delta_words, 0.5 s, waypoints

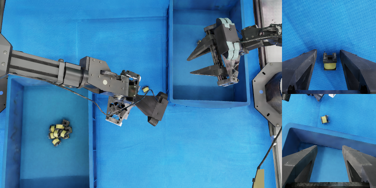R 163 647 216, -75 64 -14, -19 -1 98, 32. L -18 788 138, 3 100 0, -38 1 -93, 30. Camera 802, 4 98 21, 100 -4 0

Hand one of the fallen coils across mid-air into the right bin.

R right 0 close 1 L left 9 up 2 away 4 tipleft 2 close 1
